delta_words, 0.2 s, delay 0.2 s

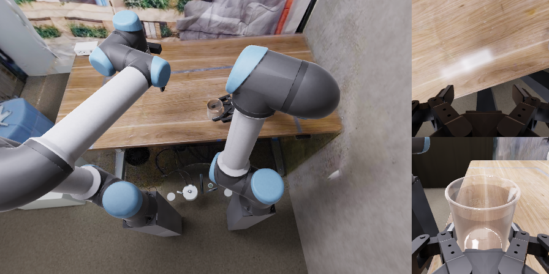R 20 860 575, -93 37 -8, -9 0 100, 65. L -236 677 580, 1 100 0, 97 -1 -26, 85. Camera 954, -2 89 46, 100 2 0

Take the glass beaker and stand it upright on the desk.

R left 112 up 13 away 62 ccw 1 close 40 L right 55 down 30 away 67 ccw 14
